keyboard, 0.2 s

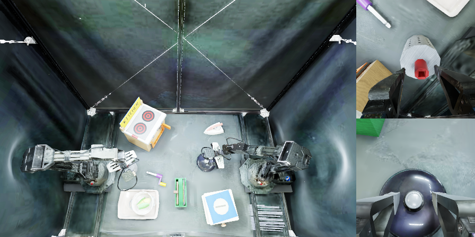R 186 1195 305, -59 80 -9, -16 -1 99, 46. L -272 1104 260, 2 100 0, -85 2 -53, 55. Camera 1231, 1 90 44, 100 -1 0

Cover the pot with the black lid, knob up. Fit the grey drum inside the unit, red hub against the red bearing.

R> a2 r5 w1 L> x1
